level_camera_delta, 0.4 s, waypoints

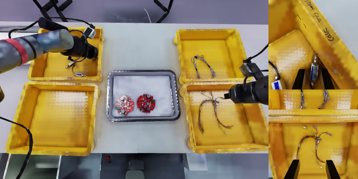R 394 461 111, -1 99 10, 100 1 2, 45. L -214 586 392, 29 86 42, 85 -3 -53, 25. Camera 611, 1 96 29, 100 -1 0

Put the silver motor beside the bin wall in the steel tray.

L501502499499499499497
